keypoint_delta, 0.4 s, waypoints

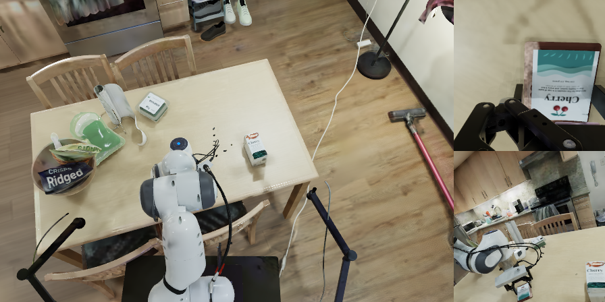R -192 1560 653, 0 100 0, -63 0 -78, 77. Camera 1575, -1 89 45, 100 1 0

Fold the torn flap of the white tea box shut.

R500496500496501496502501503
